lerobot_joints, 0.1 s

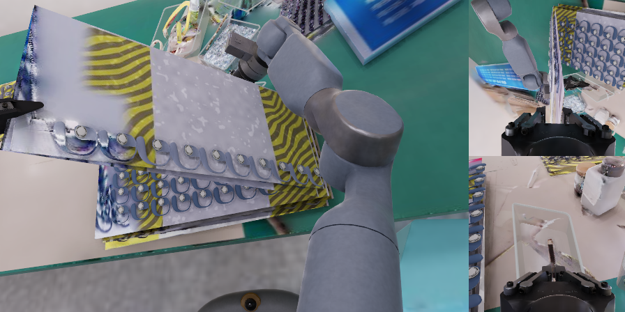R joints 5 73 -43 30 29 -6 -63, 664 -52 18, 9 67 -74, 97 -21 -7, 6. L joints 38 74 -26 -132 -22 -37 -7, 369 89 484, 52 -57 -64, -3 73 -68, 23. Camera 121 -213 763, 43 15 -89, -9 -97 -21
{"right_j1.pos": 5.0, "right_j2.pos": 72.8, "right_j3.pos": -42.9, "right_j4.pos": 29.5, "right_j5.pos": 28.8, "right_j6.pos": -6.2, "right_j7.pos": -63.5, "right_grip.pos": 5, "left_j1.pos": 38.4, "left_j2.pos": 73.9, "left_j3.pos": -26.3, "left_j4.pos": -131.9, "left_j5.pos": -21.8, "left_j6.pos": -36.8, "left_j7.pos": -7.2, "left_grip.pos": 23}

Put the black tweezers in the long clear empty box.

{"right_j1.pos": 4.9, "right_j2.pos": 73.0, "right_j3.pos": -42.9, "right_j4.pos": 29.3, "right_j5.pos": 28.8, "right_j6.pos": -6.1, "right_j7.pos": -63.4, "right_grip.pos": 16, "left_j1.pos": 38.4, "left_j2.pos": 73.9, "left_j3.pos": -26.3, "left_j4.pos": -131.9, "left_j5.pos": -21.8, "left_j6.pos": -36.8, "left_j7.pos": -7.2, "left_grip.pos": 0}
